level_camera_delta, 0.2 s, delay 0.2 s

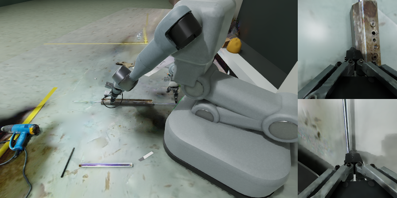R 237 857 987, 11 94 -32, 5 31 95, 0. L -325 860 976, -39 90 20, 10 -17 98, 0. Camera 877, 0 63 77, 100 0 0

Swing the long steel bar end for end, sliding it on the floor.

R500495472497503499500 L504493521502504501500
